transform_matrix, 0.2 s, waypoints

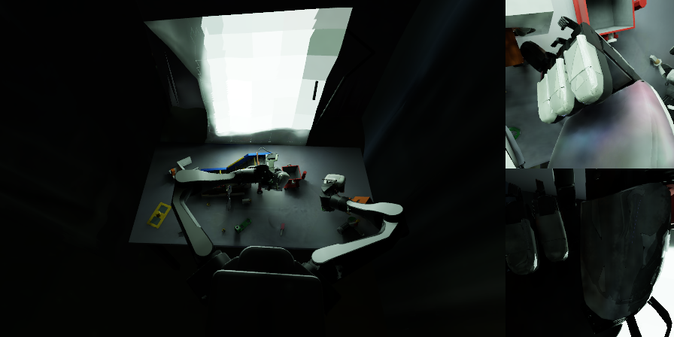R 431 -309 57, 11 14 -98, -86 51 -2, 28, tips 30 98 74, 32 44 78, 27 73 8, 43 70 -3, 56 69 -17. L 450 17 146, 35 58 -74, 14 -81 -57, 22, tips 27 -93 79, 28 -44 81, 22 -72 16, 38 -71 6, 54 -70 -5. Camera -198 31 1221, 54 4 -84, 9 -100 2
right matrix: -0.498 -0.861 0.108 0.431 -0.849 0.509 0.145 -0.309 -0.179 -0.019 -0.984 0.057; gripper: 0.028; thumb: 0.030 0.098 0.074; index: 0.032 0.044 0.078; middle: 0.027 0.073 0.008; ring: 0.043 0.070 -0.003; little: 0.056 0.069 -0.017
left matrix: 0.928 0.138 0.346 0.450 -0.096 -0.809 0.579 0.017 0.360 -0.571 -0.738 0.146; gripper: 0.022; thumb: 0.027 -0.093 0.079; index: 0.028 -0.044 0.081; middle: 0.022 -0.072 0.016; ring: 0.038 -0.071 0.006; little: 0.054 -0.070 -0.005

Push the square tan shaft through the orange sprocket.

right matrix: -0.497 -0.861 0.108 0.431 -0.849 0.508 0.144 -0.309 -0.179 -0.020 -0.984 0.057; gripper: 0.032; thumb: 0.030 0.097 0.074
left matrix: 0.929 0.142 0.342 0.446 -0.090 -0.808 0.582 0.010 0.359 -0.571 -0.738 0.157; gripper: 0.033; thumb: 0.027 -0.094 0.079; index: 0.028 -0.043 0.081; ring: 0.037 -0.071 0.006
